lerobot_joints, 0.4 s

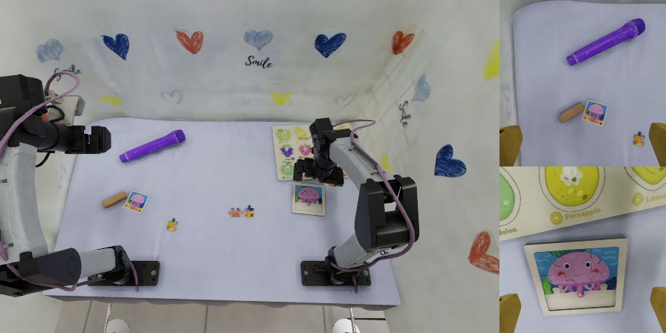R joints 9 92 62 -59 0 16, 272 -267 73, 2 0 -100, -13 -99 -1, 94. L joints 12 76 97 -84 6 10, 268 352 308, 47 0 -89, 1 -100 1, 94. Camera -114 -46 907, 46 -1 -89, 0 -100 1
{"right_j1.pos": 9.0, "right_j2.pos": 92.1, "right_j3.pos": 61.9, "right_j4.pos": -58.6, "right_j5.pos": -0.2, "right_j6.pos": 16.3, "right_grip.pos": 99, "left_j1.pos": 12.3, "left_j2.pos": 75.9, "left_j3.pos": 96.7, "left_j4.pos": -83.7, "left_j5.pos": 5.8, "left_j6.pos": 10.3, "left_grip.pos": 100}

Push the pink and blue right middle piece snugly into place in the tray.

{"right_j1.pos": 9.0, "right_j2.pos": 92.2, "right_j3.pos": 62.0, "right_j4.pos": -60.2, "right_j5.pos": -0.1, "right_j6.pos": 16.8, "right_grip.pos": 100, "left_j1.pos": 12.3, "left_j2.pos": 75.9, "left_j3.pos": 96.7, "left_j4.pos": -83.7, "left_j5.pos": 5.8, "left_j6.pos": 10.3, "left_grip.pos": 100}
